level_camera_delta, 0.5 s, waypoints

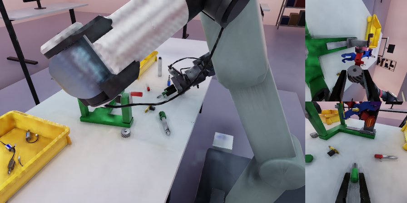R 66 510 873, -85 50 -14, -17 -1 99, 16. L -185 361 741, 12 65 75, 13 -76 64, 36. Camera 538, 0 54 84, 100 1 0

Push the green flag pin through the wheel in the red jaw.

R499468499500499500484 L500500500500500500464
